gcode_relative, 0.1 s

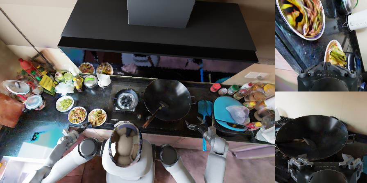R 297 -453 286, 75 33 -58, 39 -92 -1, 102. L 262 405 47, 75 -35 -56, 42 -40 82, 4. Camera -93 -42 1394, 47 2 -88, 8 -100 2

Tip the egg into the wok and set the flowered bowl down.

T2 G91 G1 X0.5 Y-0.5 Z1.0 A0.0 B0.0 C0.0 S0.0
